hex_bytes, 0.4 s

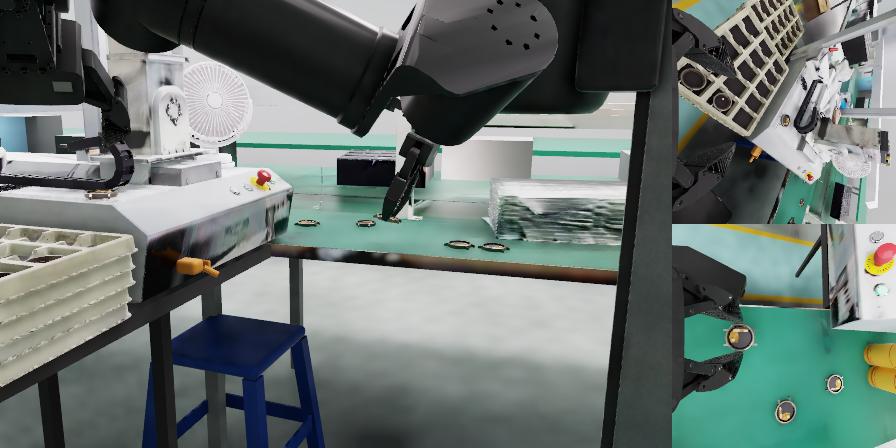R 104 221 1132, -39 92 5, 32 9 94, 45. L -290 50 616, -28 58 77, 95 2 33, 92. Camera 277, 0 21 98, 100 0 0

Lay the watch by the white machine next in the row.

4D990E76F582619C19A9D800800800800800800000
